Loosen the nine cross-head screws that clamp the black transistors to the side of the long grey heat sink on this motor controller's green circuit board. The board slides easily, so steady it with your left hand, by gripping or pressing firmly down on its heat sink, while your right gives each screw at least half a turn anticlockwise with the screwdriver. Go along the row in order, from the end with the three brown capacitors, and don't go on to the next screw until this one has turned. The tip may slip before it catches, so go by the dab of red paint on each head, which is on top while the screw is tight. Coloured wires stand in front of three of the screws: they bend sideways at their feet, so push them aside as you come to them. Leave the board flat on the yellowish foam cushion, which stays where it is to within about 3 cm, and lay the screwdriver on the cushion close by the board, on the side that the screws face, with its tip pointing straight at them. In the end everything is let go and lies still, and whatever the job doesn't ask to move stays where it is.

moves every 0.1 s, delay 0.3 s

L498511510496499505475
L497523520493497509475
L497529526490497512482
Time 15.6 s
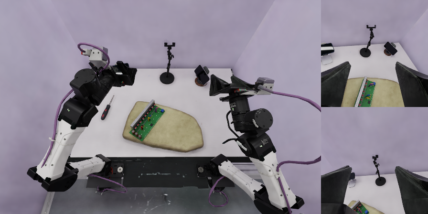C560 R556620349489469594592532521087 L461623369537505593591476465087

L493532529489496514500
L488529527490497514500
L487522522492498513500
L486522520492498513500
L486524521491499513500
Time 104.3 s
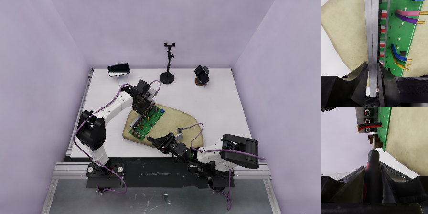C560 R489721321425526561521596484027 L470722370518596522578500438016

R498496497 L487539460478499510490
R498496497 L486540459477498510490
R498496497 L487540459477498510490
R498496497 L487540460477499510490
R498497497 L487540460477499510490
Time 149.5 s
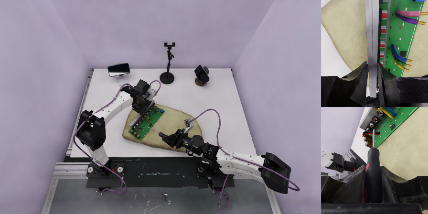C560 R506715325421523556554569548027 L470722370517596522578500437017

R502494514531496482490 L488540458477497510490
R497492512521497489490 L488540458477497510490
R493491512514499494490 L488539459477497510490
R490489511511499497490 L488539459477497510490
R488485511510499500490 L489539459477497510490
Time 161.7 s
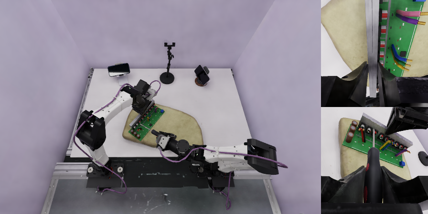C560 R498712331422522559547457577027 L470722370517596522578501437017

R503501506488502510490 L489539459477497510490
R502501503473505521490 L488540458477497510490
R501500499458509532490 L488540458477497510490
R500500497445512542490 L488540458477497510490
R499500494438514547490 L489539459477497510490
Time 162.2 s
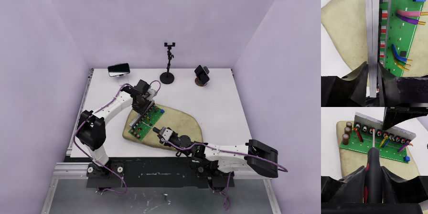C560 R499713333423523559554476580027 L470722370517596522578501437017

R498502492435514550490 L489539459477497510490
R497499492434514552490 L489539459477497510490
R496494493434515554490 L488540458477497510490
R495492495433516554490 L488540458477497510490
R495490496433516554490 L488540458477497510490
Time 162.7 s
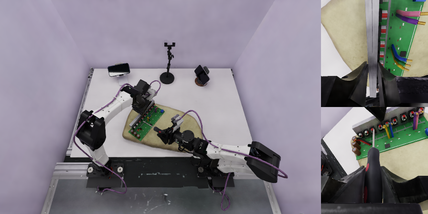C560 R499715332423524559561556556027 L470722370517596522578501437017

R496489497433517555490 L489539459477497510490
R497488501445515546490 L489539459477497510490
R497488504457512536490 L489539459477497510490
R496486506475508525490 L488540458477497510490
R495488505487505516490 L488540458477497510490
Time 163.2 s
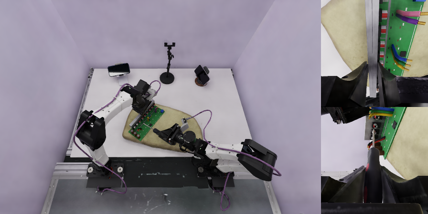C560 R497716330423526558518596480027 L470722370517596522578501437017

R495492504494502510490 L488540458477497510490
R495493505498501507490 L489539459477497510490
R494491505501501506490 L489539459477497510490
R492491505502500505490 L488539459477497510490
R491488506503500505490 L488540458477497510490
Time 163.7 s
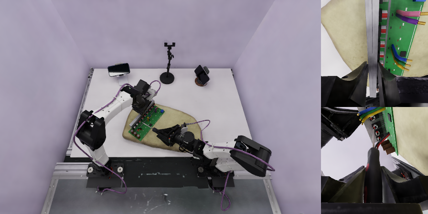C560 R496715331422526557499591458027 L470722370517596522578501437017

R491487507503500505490 L488540458477497510490
R491487506503500505490 L488539459477497510490
R491488506503500505490 L489539459477497510490
R491489506503500505490 L489539459477497510490
R491489506503500505490 L488539458477497510490
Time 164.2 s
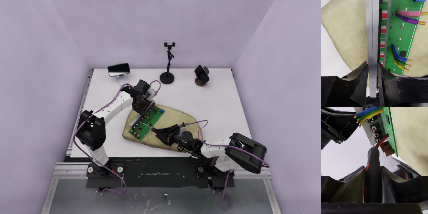C560 R494716333423526557499590457027 L470722370517596522578501437017

R491489506503500505490 L488540458477497510490
R492488507503500505490 L488540458477497510490
R491488507504500505490 L489539459477497510490
R491488508504500505490 L489539459477497510490
R500500500500500500490 L489539459477497510490
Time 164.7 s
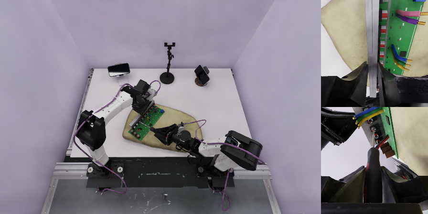C560 R492717334422527557499590456027 L470722370517596522578501437017

R500500500 L488540458477497510490
L488540458477497509490
L489539458477497509490
R503499499 L489539458477497509490
R506499498 L489540458476497510490
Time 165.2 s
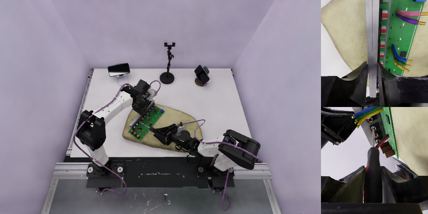C560 R491717333422526556498590456027 L469722370517596522578501437017

R506499498 L489540458476497510490
R500500500 L489540459477497510490
R500500500 L488540458477498510490
L488540458477498510490
R501500502 L488539459477498510490
R503500500 L488539459477498510490
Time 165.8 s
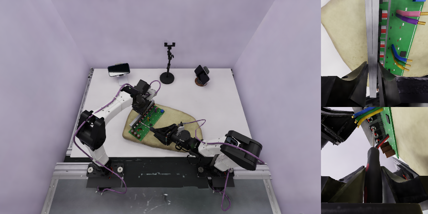C560 R492716333422527556499590456027 L470722370517596522578500438017

R506500498501500501490 L488539459477498510490
R506500498 L488539459477498510490
R507497498502500501490 L488539459477498510490
R507494496504499501490 L488539459477498510490
R508492496505499501490 L488540458477498510490
R500500500500500500490 L488540458477498510490
R500500500 L487540459477499510490
R498500501 L488539459477499510490
R498499501 L488539460477499510490
R501499500 L488539460477499510490
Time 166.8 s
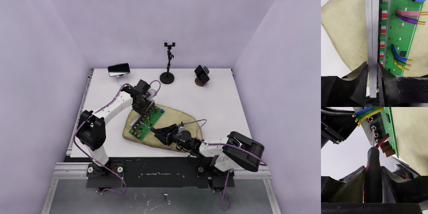C560 R492716333422527556500590456027 L470722370517596522578500438016

R504500499501499501490 L487539459477499510490
R504500498 L487540458477499510490
R505497497503499501490 L487540458477499510490
R506494497505499501490 L487539459477499510490
R507491497506499501490 L488540460477499510490
R506492498506499501490 L488540460477499510490
R506491498508498500490 L487539459477499510490
R507489498510498499490 L487539459477499510490
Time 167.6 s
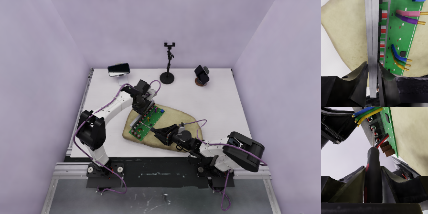C560 R493716332422527556499590456027 L470722370517596522578500438016

R508488497512497498490 L487539459477499510490
R508490496512497497490 L488539459477499510490
R509497495515496491490 L487539459477499510490
R509504494518495486490 L487539459477499510490
R508507495530493477490 L487539459477499510490
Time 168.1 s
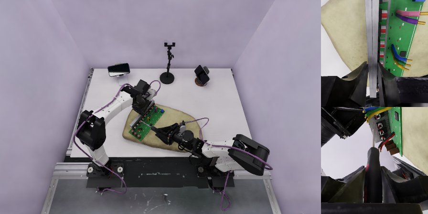C560 R494711332421521557500594465027 L470722370517596522578500438016

R506508496539490470490 L487539459477499510490
R505509498547488464490 L488539459477499510490
R503506500551487462490 L487539459477499510490
R500500501554486462490 L488539459477499510490
R500498502555486462490 L487539459477499510490
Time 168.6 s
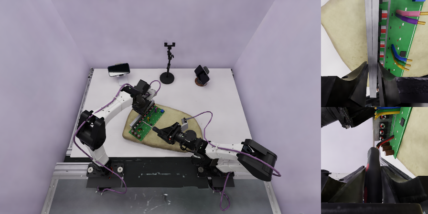C560 R497713331421523557525597495027 L470722370517596522578500438016

R499498502548488467490 L487539459477499510490
R499497503541491472490 L487539459477499510490
R500496504510500496490 L487539459477499510490
R499494504481507517490 L488539459477499510490
R499492504458513534490 L488539459477499510490
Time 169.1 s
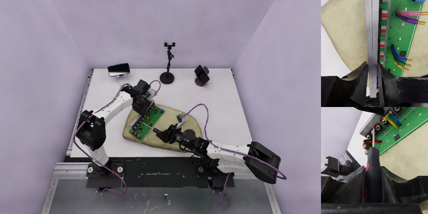C560 R498715331421525556556567549027 L470722370517596522578500438016

R499493503445515543490 L487539459477499510490
R499496500439515548490 L487539459477499510490
R498495498436515551490 L487539459477499510490
R496491499447513545490 L487539459477499510490
R495486503459511537490 L487539459477499510490
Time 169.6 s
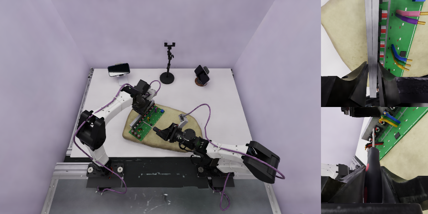C560 R497715332423526558539592511027 L470722370517596522578500438016

R495484504476507526490 L487539459477499510490
R495486504487504517490 L488539459477499510490
R495490504494502511490 L488539459477499510490
R495493504498501507490 L487539459477499510490
R494493504500500505490 L487539459477499510490
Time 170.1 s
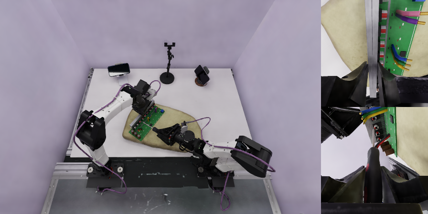C560 R496714332422525557501592461027 L470722370517596522578500438016

R493492504502500505490 L487539459477499510490
R492490505503499505490 L487539459477499510490
R491489505503499505490 L487539459477499510490
R490487506503499505490 L487539459477499510490
R490486506503499505490 L488539459477499510490
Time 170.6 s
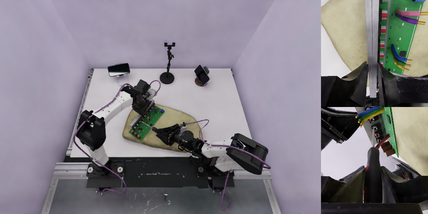C560 R495716333422526557499590457027 L470722370517596522578500438016

R490487506503499505490 L487539459477499510490
R500500500500500500490 L487539459477499510490
L488539459477499510490
R501500500 L488539459478499510490
L488539459477499510490
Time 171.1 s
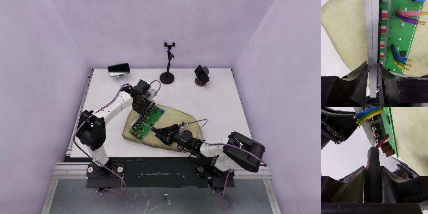C560 R494716333421526556499590457027 L470722370517596522578500438016

R500496501 L487539459477499510490
R501494502 L488539460477499510490
R501493502502501502490 L487539459477499510490
R500493502 L487539459477499510490
R500494501 L487540459477499510490
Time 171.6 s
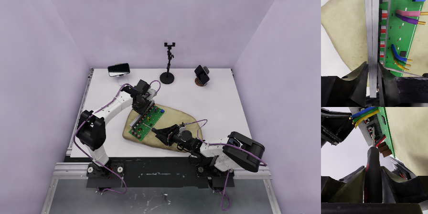C560 R494718333422529555501589455027 L470722370517596522578500438016

R503497501502499503490 L487539459477499510490
R505499500502498504490 L488539459477499510490
R507500498502497504490 L488539459477499510490
R507503495502497502490 L488539459477499510490
R506502493503496500490 L487539459477499510490
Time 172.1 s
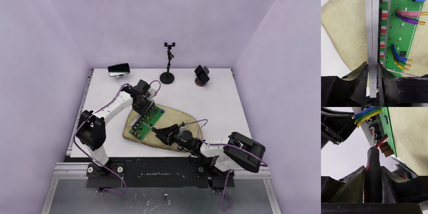C560 R494715334422525557498590457027 L470722370517596522578500438016

R504499493504496500490 L487539459477499510490
R505497493505496499490 L487539459477499510490
R505495492506496498490 L487539459477499510490
R506495492508496497490 L487539459477499510490
R507499492508496495490 L488539459477499510490
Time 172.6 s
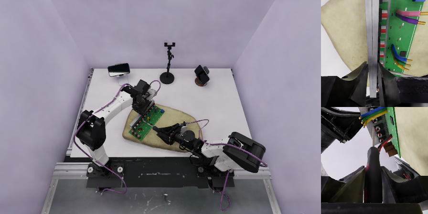C560 R496714333421522557496591460027 L470722370517596522578500438016

R507505492508496492490 L488539459477499510490
R507509492506496491490 L487539459477499510490
R504510492508496489490 L487539459477499510490
R502510491509495487490 L487539459477499510490
R500510491511495485490 L488539459477499510490
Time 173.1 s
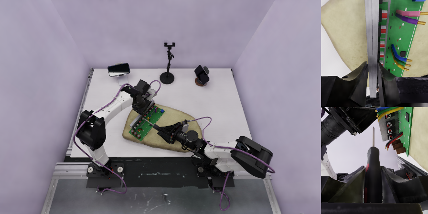C560 R497708332420514558496595470027 L470722370517596522578500438016

R499510492523493477490 L487539459477499510490
R498508495534491470490 L487539459477499510490
R496508495543488463490 L487539459477499510490
R496508496548487460490 L487539459477499510490
R498511496550487458490 L487539459477499510490
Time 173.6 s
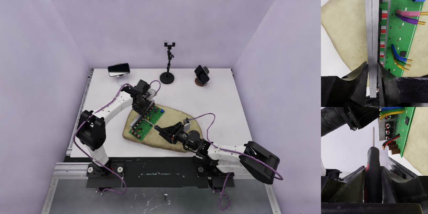C560 R499709331420517558513599489027 L470722370517596522578500438016

R500514497551488456490 L487539459477499510490
R500514498544490462490 L488539459477499510490
R500511500538492468490 L488539459477499510490
R501508502507499492490 L487539459477499510490
R500505503479505514490 L487539459477499510490
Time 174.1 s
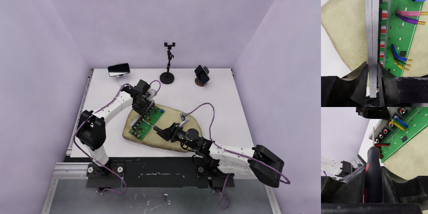C560 R498709330420520556549575544027 L470722370517596522578500438016

R500503502456509531490 L487539459477499510490
R499504500443511541490 L488539459477499510490
R499506496436511546490 L488539459477499510490
R497502494433511550490 L487539459477499510490
R496496497444509544490 L487539459477499510490
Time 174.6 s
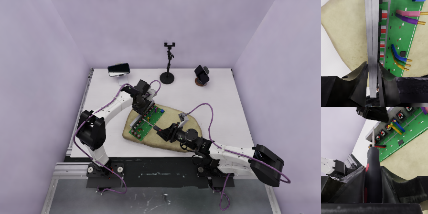C560 R499710332422520559543585529027 L470722370517596522578500438016

R495493502456507535490 L487539459477499510490
R495492503473503524490 L488539459477499510490
R495494502484501515490 L487539459477499510490
R495499502492499508490 L487539459477499510490
R494501501495498504490 L487539459477499510490
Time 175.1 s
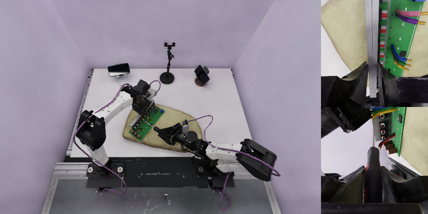C560 R497710331421520558500595467027 L470722370517596522578500438016

R493502501497498502490 L487539459477499510490
R493501502 L487539459477499510490
R492499503 L487539459477499510490
R491498504500498502490 L487539459477499510490
R490498504500498502490 L488539459477499510490
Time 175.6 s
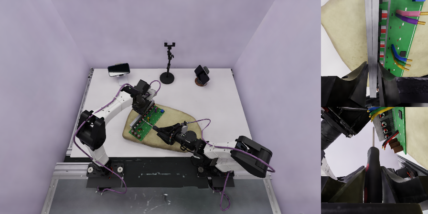C560 R496711332420520557494592461027 L470722370517596522578500438016

R491498504501498502490 L488539459477499510490
R491497504501498502490 L487539459477499510490
R491497504501498502490 L487539459477499510490
R491497504500498502490 L487539459477499510490
R491498504 L488539459477499510490
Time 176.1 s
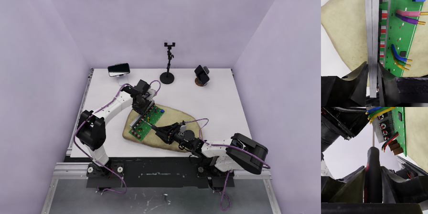C560 R494711334420520557494592460027 L470722370517596522578500438016

R491499504 L487539459477499510490
R490500504 L487539459477499510490
R492499503 L487539459477499510490
R494498502 L488539459477499510490
R500500500500500500490 L488539459477499510490
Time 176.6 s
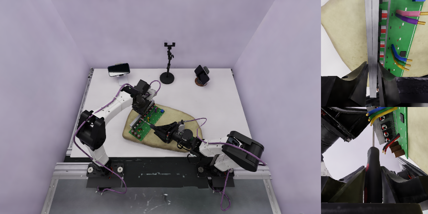C560 R492712335420520557494592460027 L470722370517596522578500438016

L488539459477499510490
R501500499 L487539459477499510490
L487539459477499510490
R502498499499499499490 L487539459477499510490
R503496500497498497490 L487539459477499510490
R505495500496497496490 L487539459477499510490
R504495501495496495490 L487539459477499510490
R503501496496495495490 L488539459477499510490
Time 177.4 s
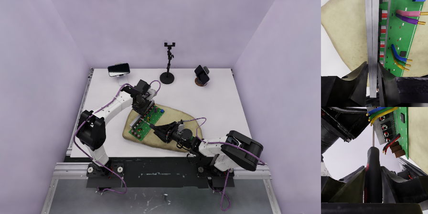C560 R492711335420520557494592460027 L470722370517596522578500438016

R503507492498495495490 L488539459477499510490
R504510489499495495490 L487539459477499510490
R505509489501495496490 L487539459477499510490
R505510489501496496490 L487539459477499510490
R506512488503495494490 L488539459477499510490
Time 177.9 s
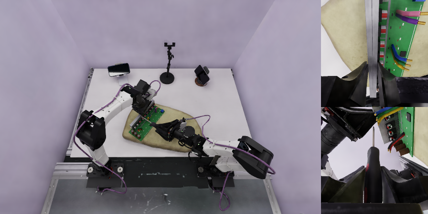C560 R494707336420521556495591459027 L470722370517596522578500438016

R507514488504495493490 L488539459477499510490
R508514487506495492490 L487539459477499510490
R508514486507495492490 L487539459477499510490
R507514487506495492490 L487539459477499510490
R504517489505495492490 L487539459477499510490
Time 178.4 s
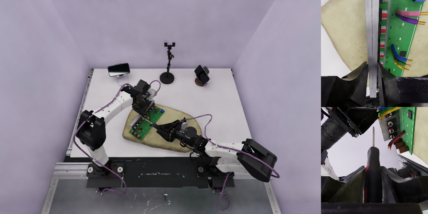C560 R496706334419520556497593463027 L470722370517596522578500438016

R502520491504496492490 L487539459477499510490
R501524491503496492490 L487539459477499510490
R500525492503496493490 L488539459477499510490
R499523491503496493490 L488539459477499510490
R498520491504496494490 L487539459477499510490
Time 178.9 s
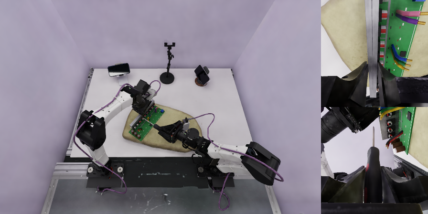C560 R498707332419520556503595470027 L470722370517596522578500438016

R498517490505496495490 L487539459477499510490
R498517492505496495490 L487539459477499510490
R499519493505497495490 L487539459477499510490
R499518493505497495490 L487539459477499510490
R499517492506497495490 L487539459477499510490
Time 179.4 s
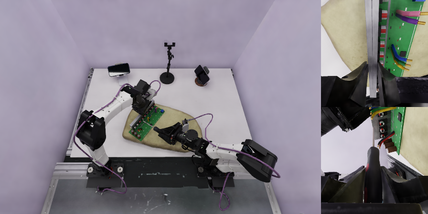C560 R497712331419522554508596473027 L470722370517596522578500438016

R500514493519494486490 L487539459477499510490
R500511494532490477490 L487539459477499510490
R501509496543488469490 L488539459477499510490
R501507496549486464490 L488539459477499510490
R499506498551485462490 L487539459477499510490
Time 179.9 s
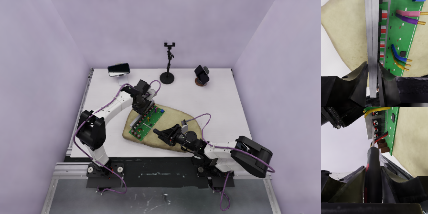C560 R497716330419523554518597486027 L470722370517596522578500438016

R500508499552485460490 L487539459477499510490
R501512500545488464490 L487539459477499510490
R501512500537490468490 L488539459477499510490
R501510501506498491490 L487539459477499510490
R500505501478506512490 L488539459477499510490
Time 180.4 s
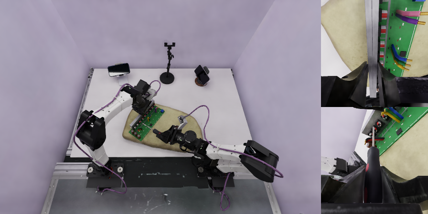C560 R498716329419523554550575543027 L470722370517596522578500438016

R500502501455511530490 L487539459477499510490
R499503499442514540490 L487539459477499510490
R499506496435514545490 L487539459477499510490
R497502493433514548490 L487539459477499510490
R495494496445512542490 L488539459477499510490
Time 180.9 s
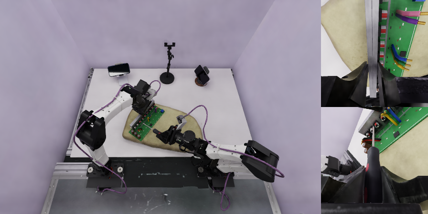C560 R498717331421525556546585527027 L470722370517596522578500438016

R495489500457510535490 L487539459477499510490
R494489501473505524490 L487539459477499510490
R495494501484502515490 L487539459477499510490
R495500500492500508490 L488539459477499510490
R495502499495498504490 L488539459478499510490
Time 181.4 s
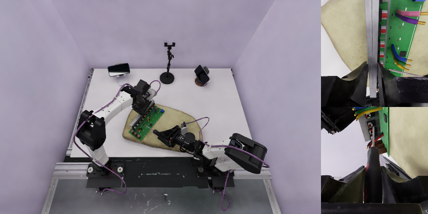C560 R496717330420524555503593465027 L470722370517596522578500438016

R494502500498498502490 L487539459477499510490
R493501501499498502490 L487539459477499510490
R491501501499498502490 L488539460477499510490
R490500502499498502490 L488539459477499510490
R491499502500498502490 L487539459477499510490
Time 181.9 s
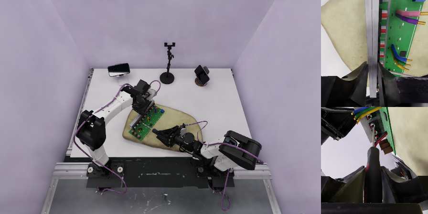C560 R495718331420523555497591458027 L470722370517596522578500438016

R491498502500498502490 L487540459477499510490
R491500502 L487539459477499510490
R491501502 L488539459477499510490
R491501502 L487539459478499510490
R500500500500500500490 L487539459477499510490
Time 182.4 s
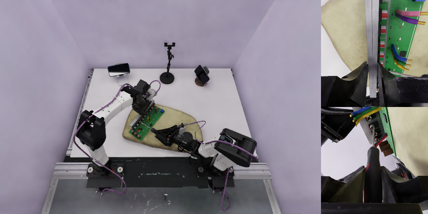C560 R493718332420523555497591458027 L470722370517596522578500438016

L488539459477499510490
L488540459477499510490
L487539459477499510490
R503501507502498496490 L487539459477499510490
R505501513504496493490 L488539460477499510490
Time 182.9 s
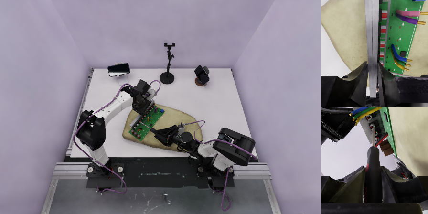C560 R493718332419522555497591458027 L470722370517596522578500438016

R504502513504496493490 L488539459477499510490
R502502511522493482490 L488539459477499510490
R499502508539489472490 L487540458477499510490
R499502507555486463490 L487539459477499510490
R499501507563484458490 L487539459477499510490
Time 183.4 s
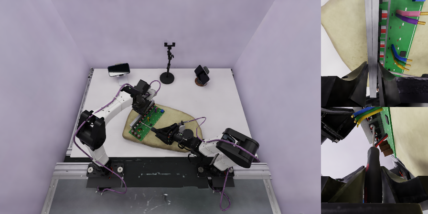C560 R494718334418524551503592462027 L470722370517596522578500438016

R499500507558485462490 L488539460477499510490
R499499507551487466490 L487539459477499510490
R499498508544490471490 L487539459477499510490
R498498508541491474490 L487540458477499510490
R497495507533493476490 L487539459477499510490
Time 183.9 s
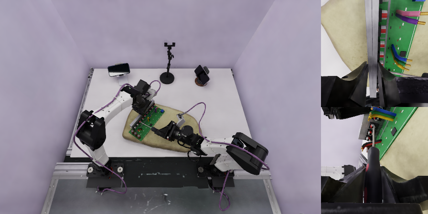C560 R495719334418527551543587523027 L470722370517596522578500438016

R495492506526495478490 L488539459477499510490
R496492506522497481490 L488539459477499510490
R496494506520497484490 L488539459477499510490
R497495505525495483490 L487539459477499510490
R497495505529493481490 L487539459477499510490
